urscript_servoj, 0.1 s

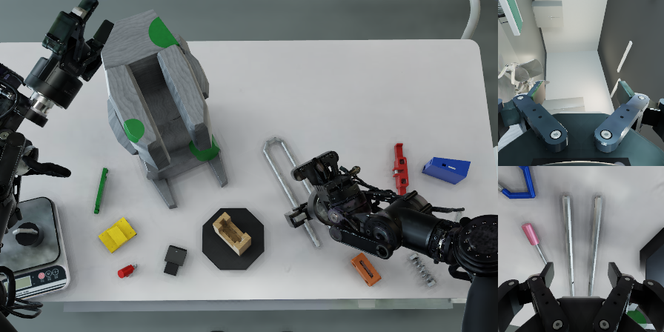R joints 69 -10 -15 67 -60 29 -29, 387 -108 61, 23 12 -97, -49 87 -1, 76. L joints -53 33 -33 -44 23 -28 -27, 618 262 404, 85 -50 13, -13 4 99, 87. Camera 141 18 1183, 28 1 -96, 2 -100 0
servoj([1.2123, -0.1801, -0.2693, 1.1757, -1.0431, 0.4990, -0.5050]) # right
rq_move(32) # right
servoj([-0.9221, 0.5747, -0.5721, -0.7672, 0.3970, -0.4939, -0.4678]) # left
rq_move(0) # left

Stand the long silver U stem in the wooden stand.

servoj([1.2093, -0.1694, -0.2706, 1.1536, -1.0498, 0.4997, -0.4940]) # right
